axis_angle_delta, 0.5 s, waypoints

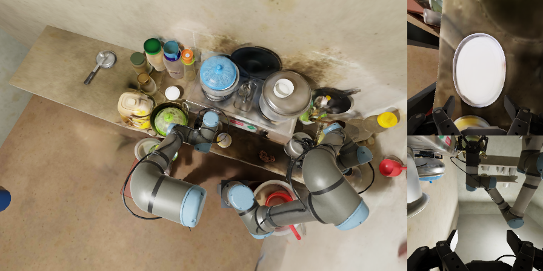R 221 -435 288, 20 93 32, -97 23 -6, 87. L 352 -49 20, 0 0 -100, 99 -13 0, 88. Camera 73 -14 1192, 23 0 -97, 2 -100 0

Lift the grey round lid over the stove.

right position: 0.0 0.0 0.0; rotation: -0.17 0.29 0.94 0.1; gripper: 8.8
left position: -0.1 -0.1 -1.7; rotation: -0.01 -0.03 -1.00 0.6
